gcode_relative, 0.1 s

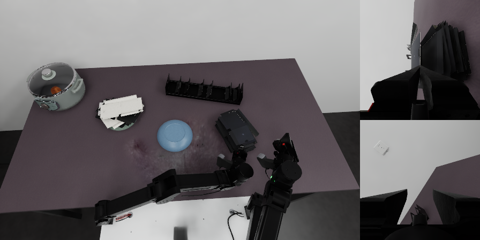R 224 -433 273, 88 -47 -6, -34 -55 -76, 44. L 274 -306 93, 90 -38 -22, -26 -6 -96, 0. Camera -97 -3 986, 51 -1 -86, -3 -100 -1

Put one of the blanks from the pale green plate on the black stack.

T1 G91 G1 X0.0 Y0.0 Z0.0 A0.0 B0.0 C0.0 S43.8
T2 G91 G1 X0.0 Y0.0 Z0.0 A-0.3 B0.5 C-0.1 S0.0
